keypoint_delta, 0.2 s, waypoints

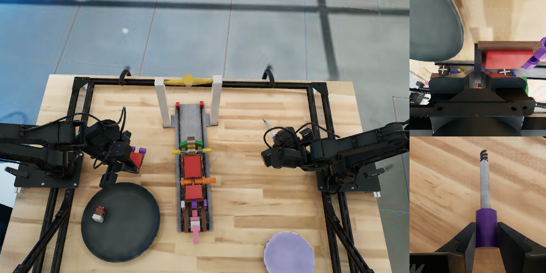R 279 982 416, -25 70 66, 90 -9 44, 19. L -212 937 299, 62 75 -20, 15 14 98, 8. Camera 1037, 2 92 40, 100 -2 0

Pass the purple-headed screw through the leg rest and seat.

R494495494513494511479497496 L510492490496500492499502508
